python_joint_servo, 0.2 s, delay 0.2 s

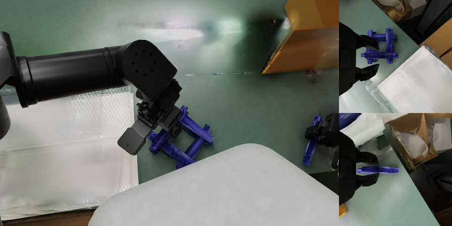R joints -69 -92 102 -106 38 -32 47, 251 -455 48, -1 0 -100, 52 85 0, 30. L joints 89 161 70 -92 -35 -52 -54, 342 12 109, 0 0 -100, 71 71 0, 51. Camera 144 21 869, 30 -4 -95, -13 -99 0
right.servo_j([-1.198, -1.598, 1.777, -1.848, 0.657, -0.562, 0.818])
right.gripper.move(0.030)
left.servo_j([1.549, 2.815, 1.217, -1.614, -0.615, -0.911, -0.941])
left.gripper.move(0.051)

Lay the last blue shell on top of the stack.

right.servo_j([-1.200, -1.584, 1.778, -2.055, 0.576, -0.348, 0.959])
right.gripper.move(0.000)
left.servo_j([1.526, 2.693, 1.217, -1.725, -0.640, -0.924, -0.942])
left.gripper.move(0.092)
